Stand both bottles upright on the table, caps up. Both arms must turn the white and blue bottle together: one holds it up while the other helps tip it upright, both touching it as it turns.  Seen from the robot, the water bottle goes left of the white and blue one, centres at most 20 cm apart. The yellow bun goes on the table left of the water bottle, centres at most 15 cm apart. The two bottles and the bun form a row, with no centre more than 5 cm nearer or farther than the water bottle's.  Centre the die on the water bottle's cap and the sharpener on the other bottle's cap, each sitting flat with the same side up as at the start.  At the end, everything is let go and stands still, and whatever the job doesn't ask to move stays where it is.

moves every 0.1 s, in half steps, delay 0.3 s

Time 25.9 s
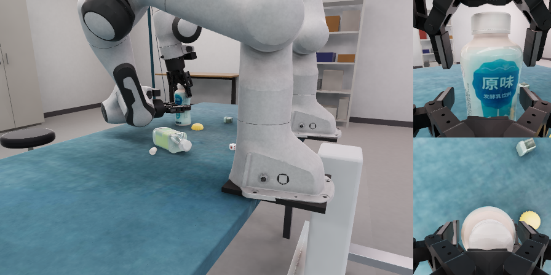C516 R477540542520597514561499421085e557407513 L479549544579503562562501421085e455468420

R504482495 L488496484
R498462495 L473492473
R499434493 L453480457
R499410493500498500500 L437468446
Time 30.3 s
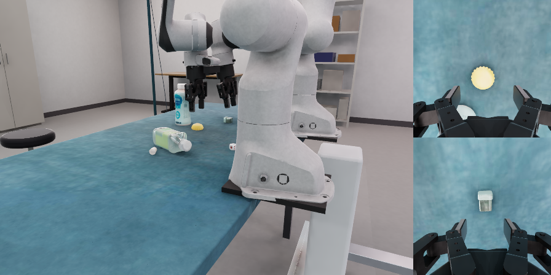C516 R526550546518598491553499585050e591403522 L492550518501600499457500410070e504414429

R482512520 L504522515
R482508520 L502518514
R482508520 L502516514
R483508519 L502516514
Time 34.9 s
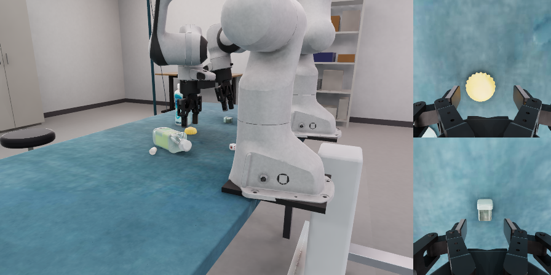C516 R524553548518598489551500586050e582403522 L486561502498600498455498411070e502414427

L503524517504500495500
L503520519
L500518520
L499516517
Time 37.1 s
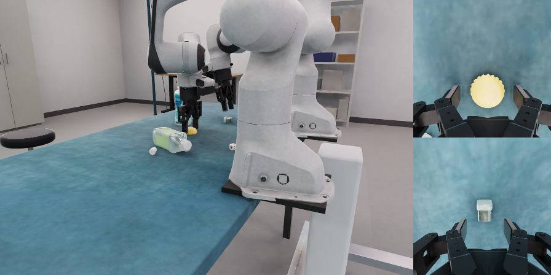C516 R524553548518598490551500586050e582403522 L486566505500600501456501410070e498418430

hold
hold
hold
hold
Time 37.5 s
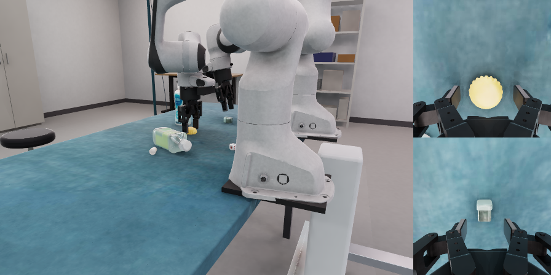C516 R524553548518598490551500586050e582403522 L487566504500600500455500411070e498417430

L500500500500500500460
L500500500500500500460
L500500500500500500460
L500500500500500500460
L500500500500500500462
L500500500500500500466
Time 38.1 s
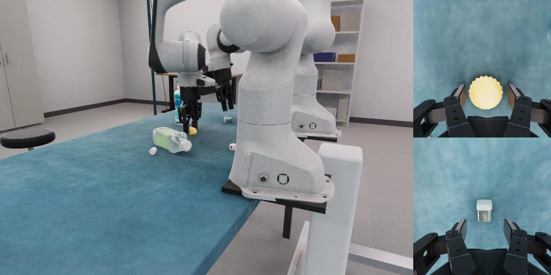C516 R524553548518598490551500586050e582403522 L487566504500600500455500411054e498417430

L500500500500500500466
L500500500500500500466
hold
hold
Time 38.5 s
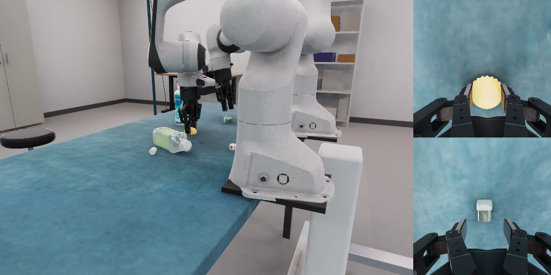C516 R524553548518598490551500586050e582403522 L486566504500600500455500411034e499417430

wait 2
L500480500
L500460500
L481438494500488500490
L462422487501478498490
L461434485501480498490
L443450477501474498490
L433468473501468498490
L444484477500472496490
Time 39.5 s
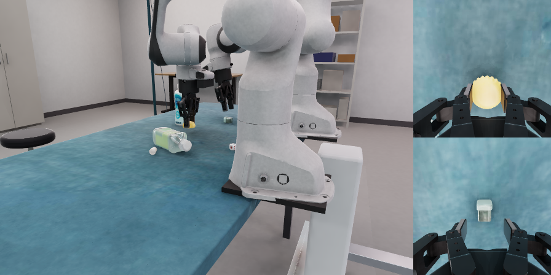C516 R524553548518598490551500586050e582403522 L485560504500600500460500408034e501414427

L435498478500466496490
L428506481502460495490
L437506489502464495490
R500512500 L439524495502464495490
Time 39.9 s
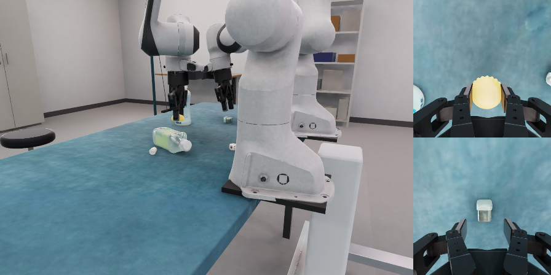C516 R524553548518598490551500586050e582403522 L475553500498600499475499403034e504411422

R498524499 L450538500502466495490
R497532501 L458550505503466493490
R494530499 L471548511503476493490
R494534499 L480550520504486495490
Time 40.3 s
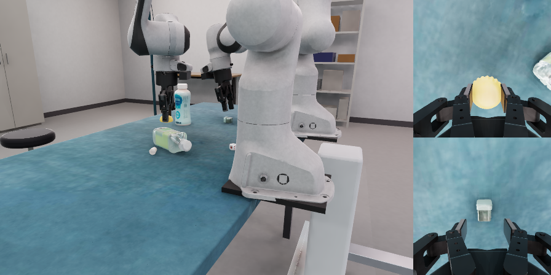C516 R524553548518598490551500586050e582403522 L466553496497600499490499401034e503411420

R492536499 L488550523504494495490
R492536499 L490548522
R493534501 L490544522
R492526503 L489538519
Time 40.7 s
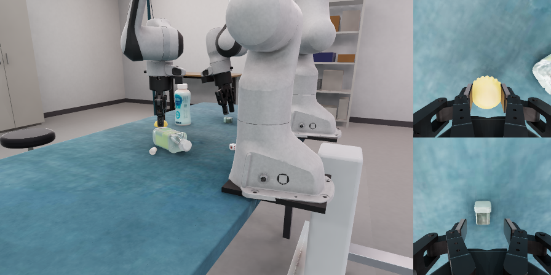C516 R525557548519598490551499586050e576403521 L461557494499600498504498400034e499413422

R492524503 L487536518
R490522502 L487534518
R489524500 L487536518
R489522500 L489534519
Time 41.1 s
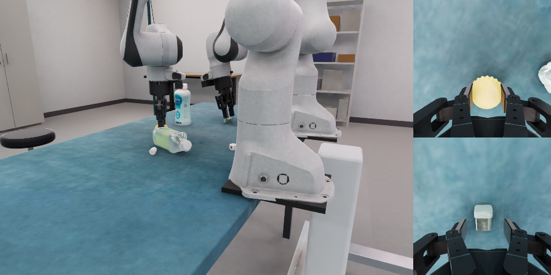C516 R525561548520597490551499586050e568404519 L461561494500600499505499400034e496415424

R491518500 L489530519
R493512501 L490526517
R493508501 L490522517
R491504500 L490520517
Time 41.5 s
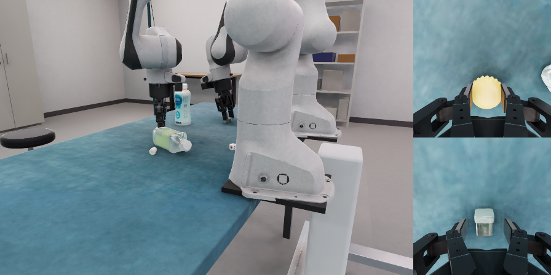C516 R525564548520597489551499586050e563405518 L461563495500600499506499400034e495416424

R491504500 L491520516
R494504499 L495516511
R496504498 L497510507
hold
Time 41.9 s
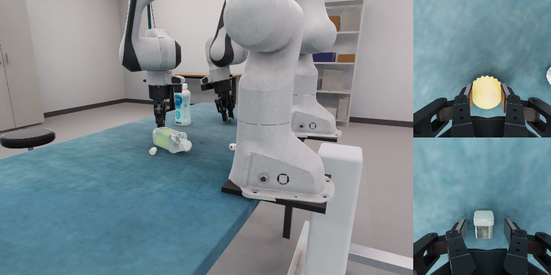C516 R524565548519598490550499586050e561406517 L460565496500600500505500400034e494418425

hold
L501496498
L501496498
L502496496
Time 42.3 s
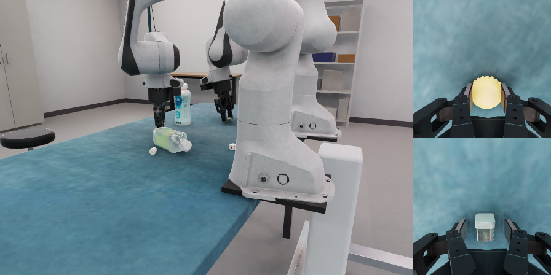C516 R524565548518598490551500586050e560406517 L460567497501600500505500400034e492419427

L502496496
L502496496
L502496496
L502496496
L502496496
L502496496
L502496496
L502496496
L502496496
L502496496
L502498496
L502498496
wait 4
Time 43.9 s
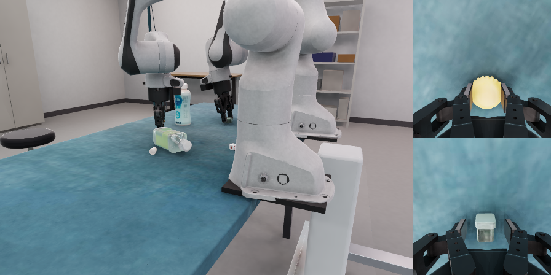C516 R524565548518598490551500586050e560406516 L460566497500600500505500400034e492419427

R502498501500500500460 L499500502500498500536
R502498501500500500460 L499500502500498500536
R502498501500500500460 L499500502500498500536
R502498501500500500464 L499500502500498500528
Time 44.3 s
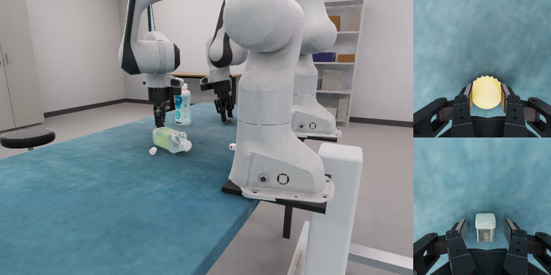C516 R524565548518598490551500586050e560406516 L460566497500600500505500400034e492419426

R502498501500500500478 L499500502500498500515
R502498501500500500479
R502498501500500500479
hold
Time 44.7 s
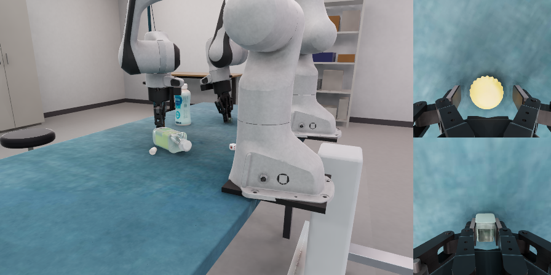C516 R524565548518598490551500586021e560406516 L460566497500600500506500400068e492419426

hold
hold
hold
hold
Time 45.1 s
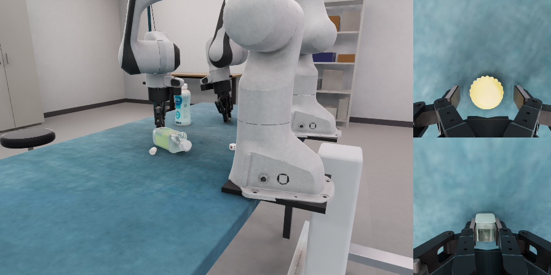C516 R524565548518598490551500586022e560406516 L460566497500600500506500400070e492419426

hold
R499482497 L500478500
R497466497 L500458500
R488442492499498502490 L506430487500508500500
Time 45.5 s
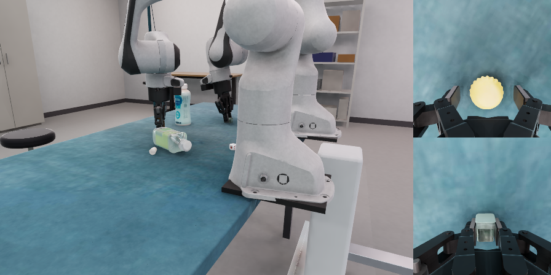C516 R524565549518598490551500586022e560406517 L460566497500600500506500400070e492419426

R479422484497494503490 L516408470498514499500
R458404477495486502490 L525404443499530497500
R443390477494480504490 L531408422497542497500
R431392482497478503490 L534426408496548498508
